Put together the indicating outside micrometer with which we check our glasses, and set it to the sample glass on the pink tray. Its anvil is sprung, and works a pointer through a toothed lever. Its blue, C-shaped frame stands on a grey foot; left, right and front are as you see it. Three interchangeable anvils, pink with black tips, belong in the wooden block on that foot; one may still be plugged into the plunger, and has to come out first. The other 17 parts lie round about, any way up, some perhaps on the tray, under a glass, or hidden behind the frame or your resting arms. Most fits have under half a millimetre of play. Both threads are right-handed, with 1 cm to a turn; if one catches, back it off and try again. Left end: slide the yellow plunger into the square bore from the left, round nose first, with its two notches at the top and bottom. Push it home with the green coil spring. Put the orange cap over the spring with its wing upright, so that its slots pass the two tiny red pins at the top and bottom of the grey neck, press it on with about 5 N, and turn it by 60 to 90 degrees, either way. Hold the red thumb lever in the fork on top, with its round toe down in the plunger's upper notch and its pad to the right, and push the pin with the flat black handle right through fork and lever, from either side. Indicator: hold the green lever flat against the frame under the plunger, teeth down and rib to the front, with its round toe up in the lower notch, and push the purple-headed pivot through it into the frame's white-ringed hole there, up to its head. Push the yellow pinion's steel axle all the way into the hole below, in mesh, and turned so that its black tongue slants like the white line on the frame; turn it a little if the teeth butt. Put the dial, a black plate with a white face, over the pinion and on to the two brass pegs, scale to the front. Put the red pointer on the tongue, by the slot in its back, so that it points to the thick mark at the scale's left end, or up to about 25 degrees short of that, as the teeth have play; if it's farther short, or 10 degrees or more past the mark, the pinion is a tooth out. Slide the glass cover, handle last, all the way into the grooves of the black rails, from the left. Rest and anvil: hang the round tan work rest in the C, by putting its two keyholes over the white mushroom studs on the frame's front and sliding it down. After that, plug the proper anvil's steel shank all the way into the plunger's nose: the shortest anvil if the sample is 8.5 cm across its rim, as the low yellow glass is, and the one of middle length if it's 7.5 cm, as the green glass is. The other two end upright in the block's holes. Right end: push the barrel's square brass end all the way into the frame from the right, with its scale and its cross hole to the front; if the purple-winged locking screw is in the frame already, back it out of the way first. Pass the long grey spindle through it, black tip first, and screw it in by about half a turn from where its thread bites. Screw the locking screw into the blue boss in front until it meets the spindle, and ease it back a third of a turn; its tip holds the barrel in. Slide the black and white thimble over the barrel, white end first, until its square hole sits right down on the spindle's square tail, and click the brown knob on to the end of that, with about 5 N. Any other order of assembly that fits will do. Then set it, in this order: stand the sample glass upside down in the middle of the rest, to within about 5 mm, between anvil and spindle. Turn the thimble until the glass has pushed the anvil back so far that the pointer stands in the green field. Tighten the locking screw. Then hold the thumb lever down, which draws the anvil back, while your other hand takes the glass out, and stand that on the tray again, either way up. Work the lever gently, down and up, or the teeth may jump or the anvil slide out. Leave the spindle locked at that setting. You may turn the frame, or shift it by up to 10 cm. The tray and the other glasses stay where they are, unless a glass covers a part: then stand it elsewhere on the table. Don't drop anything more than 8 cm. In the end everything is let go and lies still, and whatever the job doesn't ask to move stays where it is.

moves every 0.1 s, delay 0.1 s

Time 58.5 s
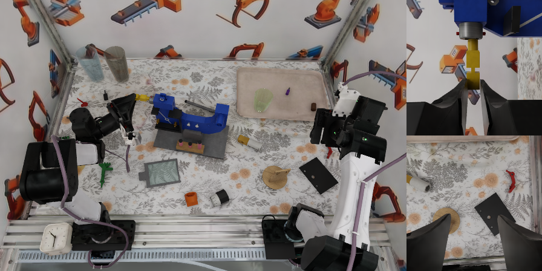C560 R599683356506572569600500491063 L451690392579500561502600498016

L519498491501507500490
L519497491501507500490
L519497491501507500490
L500500500500500500490
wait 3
L504500497500505501490
L506501495501510501490
L504501498501509501490
L502499501501507501490
L496500506
L491499508
